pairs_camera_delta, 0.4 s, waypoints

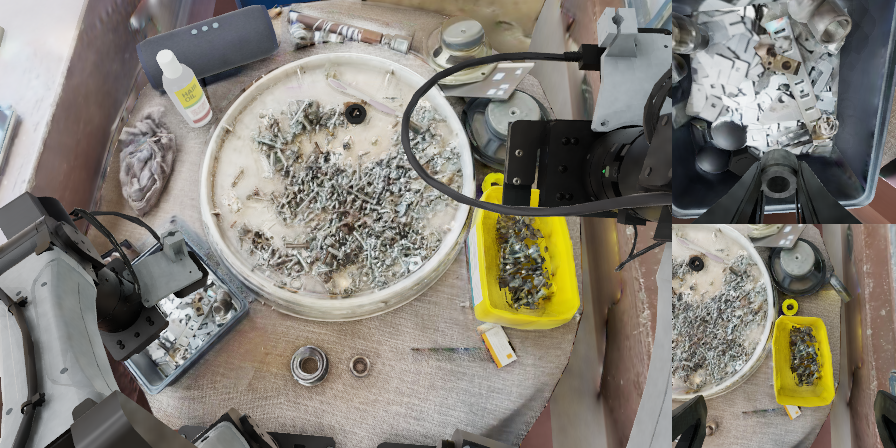R 203 -47 439, 7 -13 99, 100 5 -7, 98. L -237 124 649, 5 37 93, 66 69 -31, 22. Camera 718, -4 -35 -93

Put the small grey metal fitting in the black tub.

R: position x=+0 y=+0 z=+0 rotation rx=+0.1 ry=+0.0 rz=+0.0 | L: position x=+1 y=+23 z=+31 rotation rx=-1.3 ry=+3.2 rz=+4.6 grip=-11
